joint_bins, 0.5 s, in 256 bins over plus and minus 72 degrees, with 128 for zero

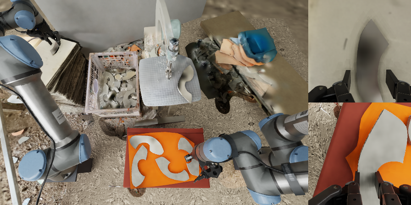R joints 14 -90 -133 -47 90 -98, 39 -139 169, 0 0 -100, -36 93 0, 23. L joints -67 -135 -62 -74 90 -155, 766 730 204, -1 1 -100, 5 100 1, 54. Camera -9 68 967, 40 -1 -92, -1 -100 0

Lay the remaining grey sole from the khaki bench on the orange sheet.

128 126 127 131 128 127 107 128 127 127 129 127 128 43
